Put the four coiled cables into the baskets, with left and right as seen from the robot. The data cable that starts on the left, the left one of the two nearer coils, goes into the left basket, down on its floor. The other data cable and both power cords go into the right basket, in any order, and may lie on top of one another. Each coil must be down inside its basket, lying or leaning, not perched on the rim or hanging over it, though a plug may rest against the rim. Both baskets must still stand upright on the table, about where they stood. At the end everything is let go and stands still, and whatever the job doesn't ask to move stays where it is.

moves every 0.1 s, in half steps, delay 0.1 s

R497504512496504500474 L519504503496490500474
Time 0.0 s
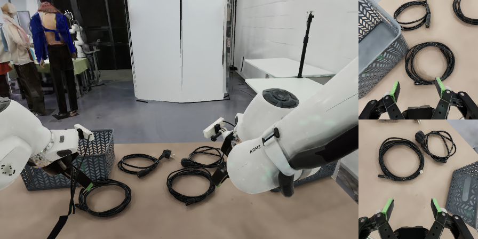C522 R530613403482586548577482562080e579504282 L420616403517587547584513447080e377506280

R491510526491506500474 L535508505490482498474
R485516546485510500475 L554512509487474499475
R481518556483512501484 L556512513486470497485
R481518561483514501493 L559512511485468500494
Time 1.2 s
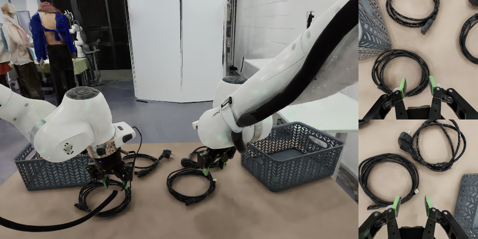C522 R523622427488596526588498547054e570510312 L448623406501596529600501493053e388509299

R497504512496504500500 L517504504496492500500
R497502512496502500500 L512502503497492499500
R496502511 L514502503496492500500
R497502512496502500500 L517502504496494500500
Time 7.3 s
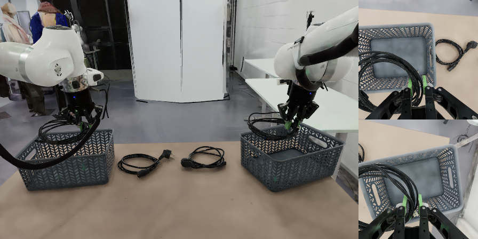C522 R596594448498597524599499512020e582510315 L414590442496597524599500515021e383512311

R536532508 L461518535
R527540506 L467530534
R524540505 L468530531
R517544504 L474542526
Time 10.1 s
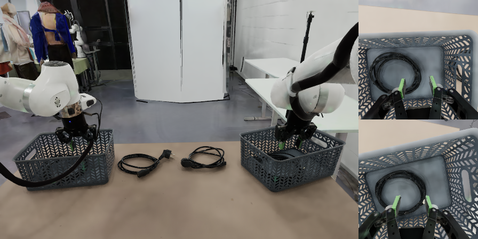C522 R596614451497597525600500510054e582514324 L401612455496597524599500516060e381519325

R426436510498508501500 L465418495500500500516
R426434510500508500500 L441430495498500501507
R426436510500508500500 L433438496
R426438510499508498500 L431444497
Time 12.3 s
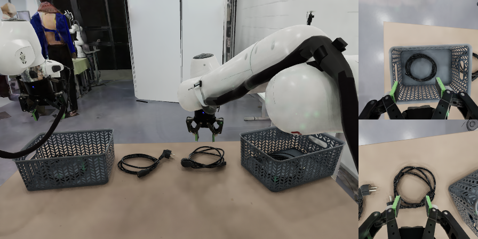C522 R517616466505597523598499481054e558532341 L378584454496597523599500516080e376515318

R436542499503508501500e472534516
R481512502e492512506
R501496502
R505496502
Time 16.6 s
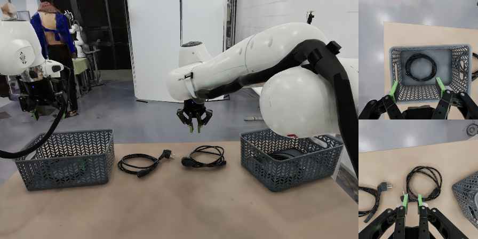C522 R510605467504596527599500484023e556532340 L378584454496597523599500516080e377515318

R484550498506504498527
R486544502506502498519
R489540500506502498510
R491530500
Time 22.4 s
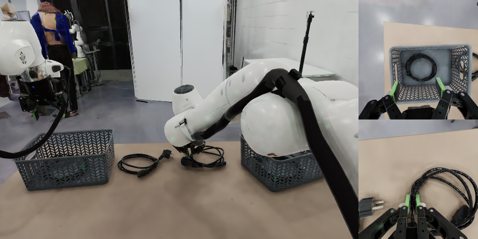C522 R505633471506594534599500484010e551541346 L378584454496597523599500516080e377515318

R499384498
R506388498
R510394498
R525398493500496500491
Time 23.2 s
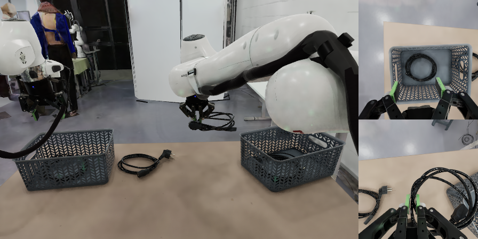C522 R515595470505594533599500487010e558529338 L378584454496597523599500516080e377515318

R500492496
R492494497
R496494500
R498492501
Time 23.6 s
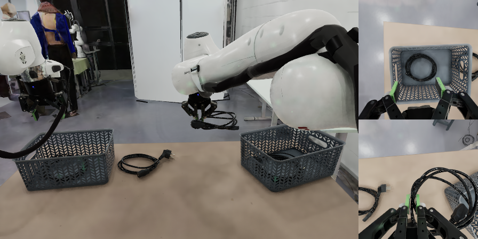C522 R515595469504594533599500488010e559527337 L378584454496597523599500516080e377515318

R498492501
R500494500
hold
hold
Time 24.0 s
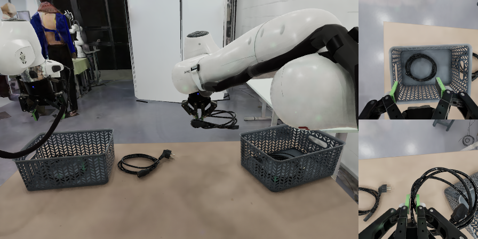C522 R515594469504594534599500488010e560526336 L378584454496597523599500516080e377515318

hold
R524502494
R548504490
R564504487
R560504487
R555506487
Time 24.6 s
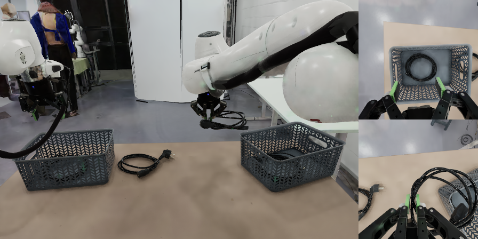C522 R525594467504594533599500487010e563523333 L378584454496597523599500516080e377515318

R560506487
R562504488
R560504487500496500491
R557506486
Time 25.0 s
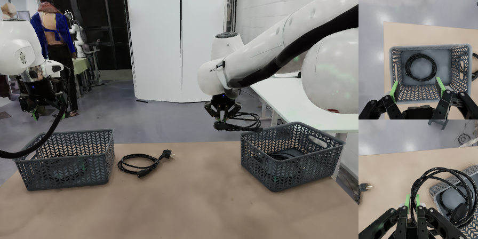C522 R539595464504594533599500488010e568519329 L378584454496597523599500516080e377515318

R558506488
R560504487
R558504488
R560504487
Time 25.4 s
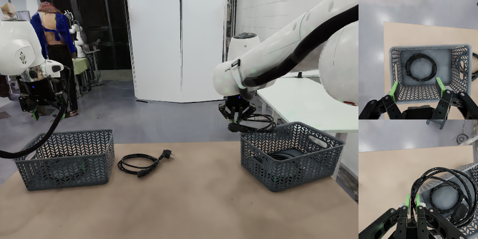C522 R552596462504594533599500489010e572516325 L378584454496597523599500516080e377515318

R558506488
R560506487
R558504488503498501491
R558504488
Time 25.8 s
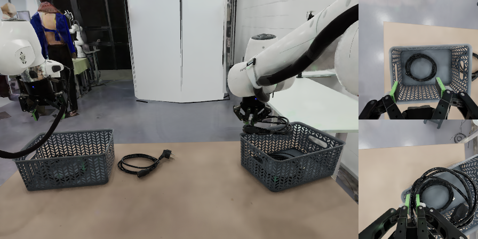C522 R563597460504594533599500489010e575514322 L378584454496597523599500516080e377515318

R560504487
R558510488500498500491
R556514489
R550528489
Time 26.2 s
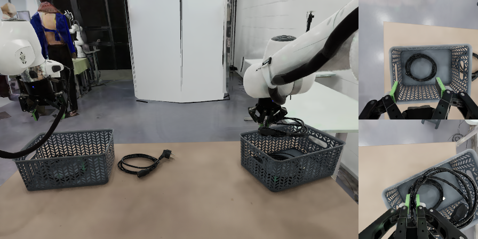C522 R575599457503594534599500490010e578512319 L378584454496597523599500516080e377515318

R548536490
R536548493
R527554497
R512560502
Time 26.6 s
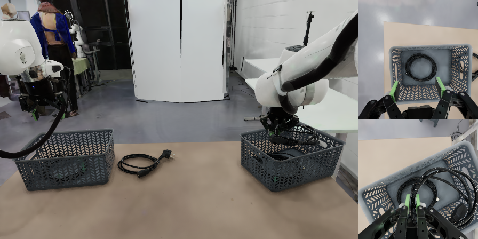C522 R585607455503594533599500490010e579512320 L378584454496597523599500516080e377515318

R505562502
R503562503
R502562504
R502552504
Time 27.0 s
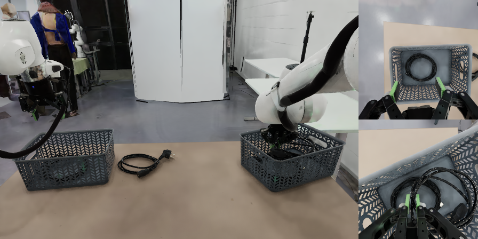C522 R586621455503594533599500490009e579515325 L378584454496597523599500516080e377515318

R499542503
R498520501500498500540
R498506501500498500540
R499498503500498500540
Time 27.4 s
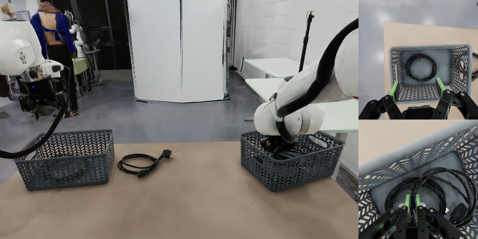C522 R586627455503594534600500490014e579517328 L378584454496597523599500516080e377515318

R500502500500500500536
R500468500500500500527
R500432500500500500519
R499392498500500500511
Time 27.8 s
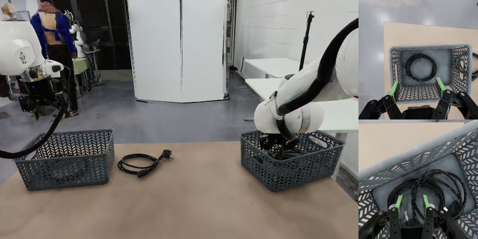C522 R586623455503594534600500491048e579516326 L378584454496597523599500516080e377515318

R501386497
R502390499
R502392499
R502410499
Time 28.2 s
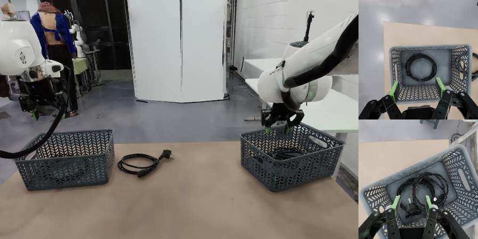C522 R586596455503594535600501491055e580511317 L378584454496597523599500516080e377515318

R502432499
R503474501
R501496502
R502504499
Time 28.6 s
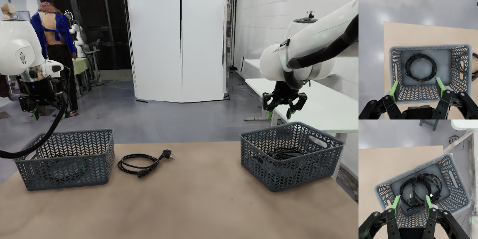C522 R586587455503594534600500491055e580510315 L378584454496597523599500516080e377515318

hold
hold
hold
hold
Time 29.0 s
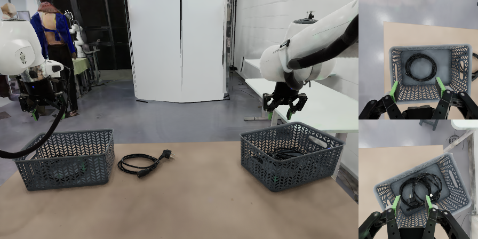C522 R586588455503594534600500491054e580510315 L378584454496597523599500516080e377515318

hold
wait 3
R493502503e498502505
R470508511498502501500e493506514
R438514523499504503500e487512525
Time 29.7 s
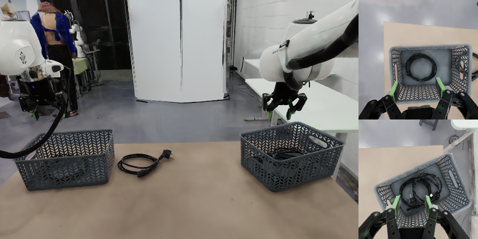C522 R584588456503594534600500490054e579511316 L378584454496597523599500516080e377515318

R407522532497506503500e479518537
R384528533497510503500e472522545
R361534532495512504500e463528551
R343538529496512506500e455534552
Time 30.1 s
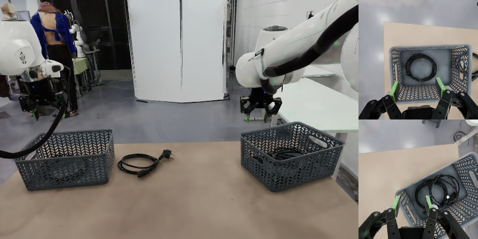C522 R564593461502595532599503485054e574514323 L378584454496597523599500516080e377515318

R329544522496514506500e451540552
R319548511498514505500e445544548
R314552498498516505500e439548544
R318552488496516506500e435550537
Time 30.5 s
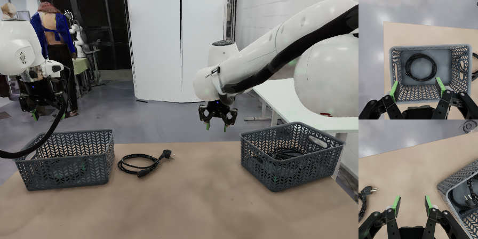C522 R526603464501595530597507475054e563522332 L378584454496597523599500516080e377515318

R327554477496516506500e436552532
R337552471498516505500e439552524
R353550463498514505500e444546518
R375542463498512505500e451542513
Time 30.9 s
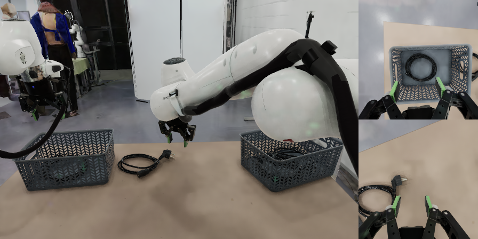C522 R489615458500596529593511464054e550532338 L378584454496597523599500516080e377515318

R403534468498510505500e462536508
R432524473499508503500e471526504
R461514484e484516503
R488502497e494506502
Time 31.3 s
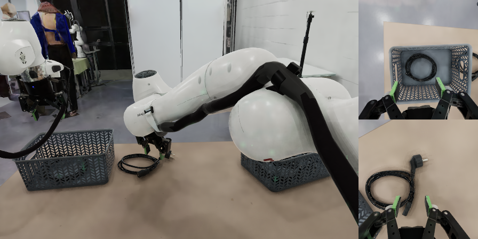C522 R470622451499596528590513458054e542539339 L378584454496597523599500516080e377515318

hold
R504498500
hold
hold
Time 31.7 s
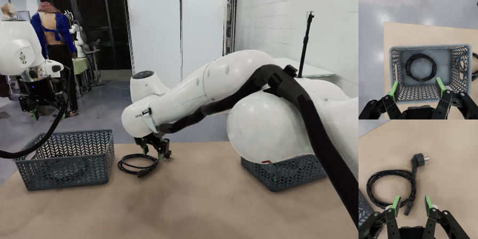C522 R469622451499596528590513458054e542540339 L378584454496597523599500516080e377515318

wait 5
R501518506
R498536512
R497550519
R495548519
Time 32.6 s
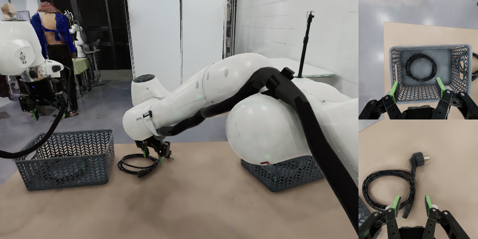C522 R470627452499596527590513458054e541542340 L378584454496597523599500516080e377515318

R499538518
R498536516
R498520512500500500460
R499506507500500500460
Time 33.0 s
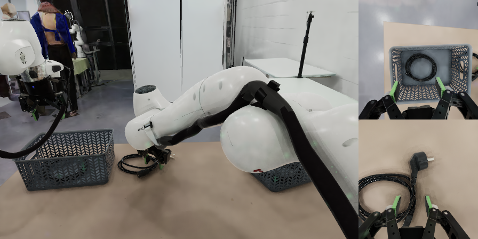C522 R469635454499596527590513458053e540546343 L378584454496597523599500516080e377515318

R499496503500500500460
R498500501500500500460
R498502501500500500466
R498502501501500502474
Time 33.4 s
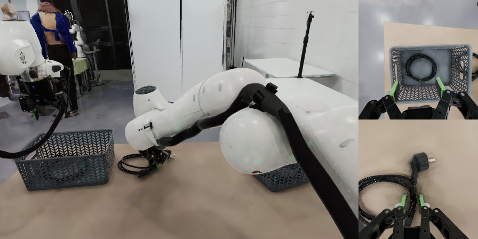C522 R469635455499596527590513458022e540547344 L378584454496597523599500516080e377515318

R500502500500502500482
R503502501500502500484
R507470501502500499484
R513438501502500499485
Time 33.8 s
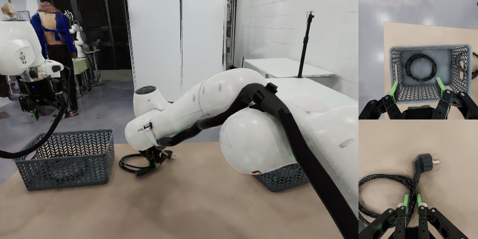C522 R469635455499596527589513457016e541546343 L378584454496597523599500516080e377515318

R538410497500494500490
R559410494498486501490
R578428494498482501490
R583438495501480502490
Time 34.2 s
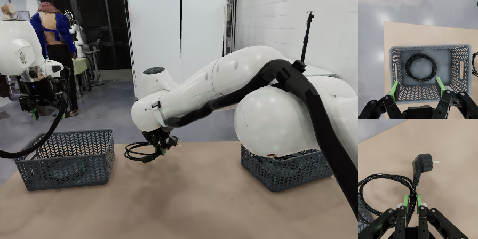C522 R479619455498596527592513463016e546537340 L378584454496597523599500516080e377515318

R583440490501480502490
R585436489501480502490
R586436491499480503490
R581438491499480503490
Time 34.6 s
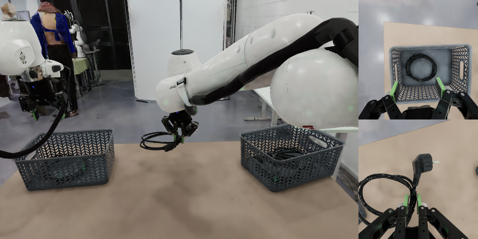C522 R499604454493596527597513479015e559524333 L378584454496597523599500516080e377515318

R582440493498480501490
R582438493500482500490
R562448493501486502490
R547462493501488502490
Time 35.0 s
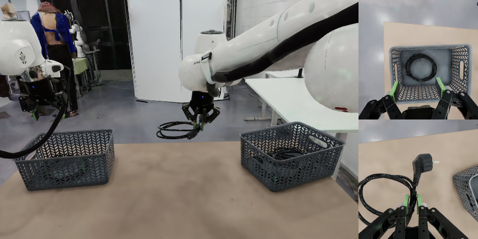C522 R516592454490596525599513491015e566518327 L378584454496597523599500516080e377515318

R517484493500494500490
R501494497
R493498499
hold
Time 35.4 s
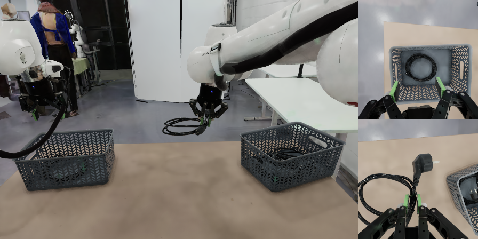C522 R518591453489596525599513494015e568516325 L378584454496597523599500516080e377515318

hold
R500496500
hold
hold
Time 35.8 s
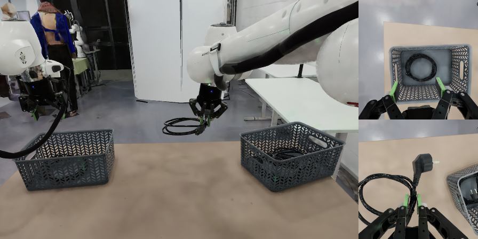C522 R518590453489596525599513494015e569516325 L378584454496597523599500516080e377515318

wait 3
R523498499
R548498499
R565496498501498502490
R560498498
R557498495
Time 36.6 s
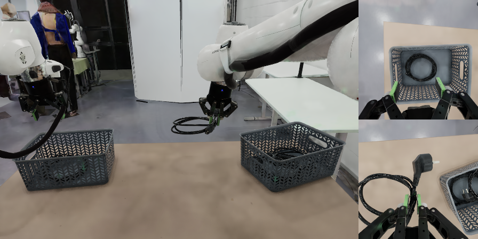C522 R528590453489596525599513494015e571515323 L378584454496597523599500516080e377515318

R557498497
R560496498
R560498498498498501490
R557498497
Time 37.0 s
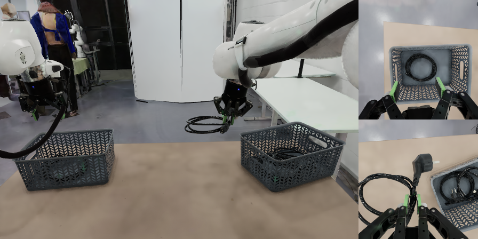C522 R543589452489596525599513494015e574513320 L378584454496597523599500516080e377515318

R557498497
R557496497
R559498496
R559498496500498500490
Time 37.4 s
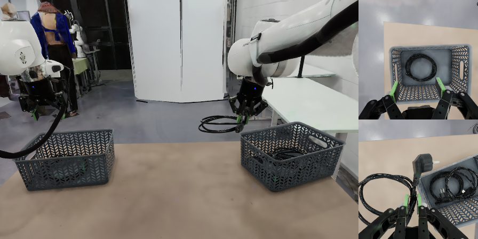C522 R555589452489596525599513495015e577512318 L378584454496597523599500516080e377515318

R559496494
R559496494
R559496496499498503490
R558498499
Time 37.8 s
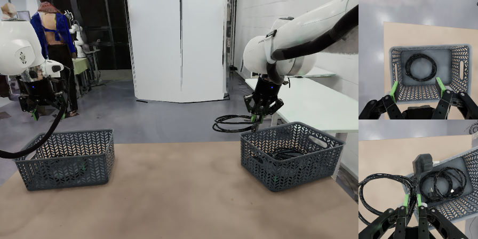C522 R568588451489596525599513495015e579511316 L378584454496597523599500516080e377515318

R558498499
R557496497
R557494497500496500490
R559498496
